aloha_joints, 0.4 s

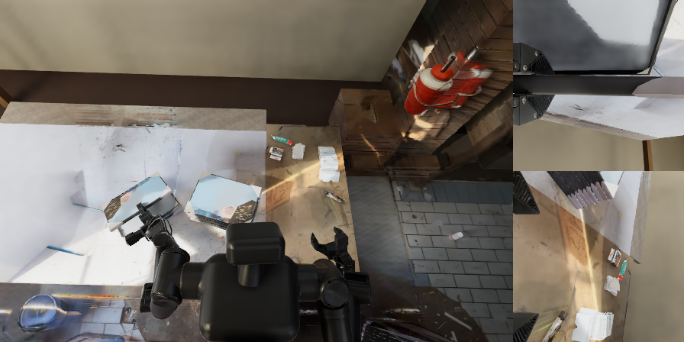R joints 54 -10 -26 -134 -13 18 29, 280 -330 266, 81 23 -55, 28 -96 1, 103. L joints 11 18 9 -88 119 -31 10, 409 582 163, 67 58 -47, 36 30 88, 19. Camera -88 -1 1538, 47 -1 -88, 2 -100 2
[0.184, 0.313, 0.163, -1.535, 2.070, -0.537, 0.181, 0.18, 0.943, -0.175, -0.457, -2.332, -0.220, 0.306, 0.512, 1.00]

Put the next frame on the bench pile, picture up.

[0.150, 0.283, 0.147, -1.392, 2.102, -0.482, 0.060, 0.44, 0.943, -0.175, -0.457, -2.332, -0.220, 0.306, 0.512, 1.00]
